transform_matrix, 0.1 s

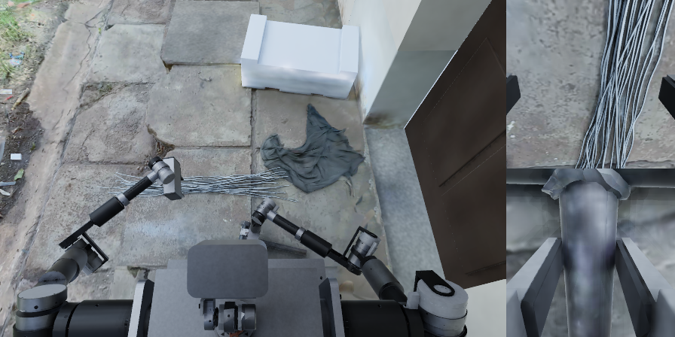R 364 -15 29, 2 8 -100, 97 -23 0, 25. L 556 288 162, 14 -9 -99, 98 12 13, 71. Camera -27 -42 1412, 47 2 -88, 0 -100 -2
right matrix: 0.232 0.972 0.022 0.364 0.969 -0.233 0.084 -0.015 0.087 0.002 -0.996 0.029; gripper: 0.025
left matrix: -0.106 0.984 0.145 0.556 0.989 0.119 -0.086 0.288 -0.102 0.134 -0.986 0.162; gripper: 0.071

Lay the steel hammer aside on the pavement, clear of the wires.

right matrix: 0.230 0.973 0.022 0.364 0.969 -0.231 0.083 -0.014 0.086 0.002 -0.996 0.036; gripper: 0.000
left matrix: -0.105 0.984 0.145 0.556 0.989 0.118 -0.086 0.288 -0.102 0.135 -0.986 0.162; gripper: 0.072
